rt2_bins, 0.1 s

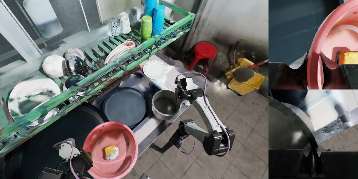R 156 -341 124, 39 -28 -87, -59 -81 0, 2. L 290 279 270, 60 -45 -66, -40 -88 24, 20. Camera 72 188 966, 37 -39 -84, -73 -68 0

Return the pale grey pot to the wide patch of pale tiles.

0 128 128 128 128 128 128 255 128 128 128 128 128 128 255
